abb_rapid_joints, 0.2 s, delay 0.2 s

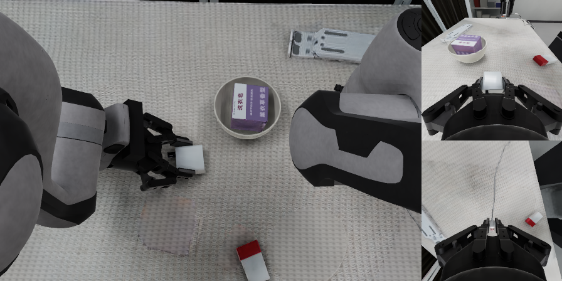R joints 18 -6 -15 -156 4 150 72, 394 -218 121, -2 6 -100, -89 46 4, 14. L joints -22 25 10 -141 -98 127 116, 421 28 27, 8 -78 -62, -99 -10 0, 46. Camera 108 -22 859, 38 0 -92, 1 -100 0
T_ROB_R: MoveAbsJ [18.2,-6.0,-15.2,-156.4,3.7,149.8,72.4], vmax, fine, tool0;
T_ROB_R: g_MoveTo 14.1;
T_ROB_L: MoveAbsJ [-22.4,25.4,10.4,-140.5,-97.8,127.4,116.0], vmax, fine, tool0;
T_ROB_L: g_MoveTo 46.1;

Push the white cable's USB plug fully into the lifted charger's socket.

T_ROB_R: g_MoveTo 0.0;
T_ROB_L: MoveAbsJ [-22.4,25.0,10.3,-141.0,-97.6,127.3,115.9], vmax, fine, tool0;
T_ROB_L: g_MoveTo 6.1;
